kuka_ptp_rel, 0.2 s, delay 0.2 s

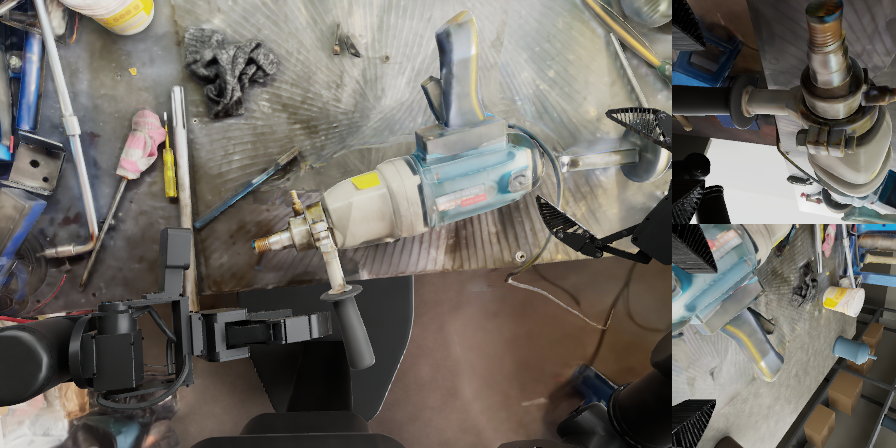R joints 9 -32 -49 -146 -9 50 86, 360 -310 181, 62 64 -46, 78 -55 30, 105. L joints 80 102 56 -160 160 3 22, 159 -23 89, -1 -86 -52, 14 -51 85, 105. Camera 303 -56 716, -3 1 -100, -3 -100 -1

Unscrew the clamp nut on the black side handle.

R: PTP_REL {A1 -8.28, A2 -3.17, A3 10.93, A4 2.16, A5 -0.43, A6 -10.30, A7 -0.12}
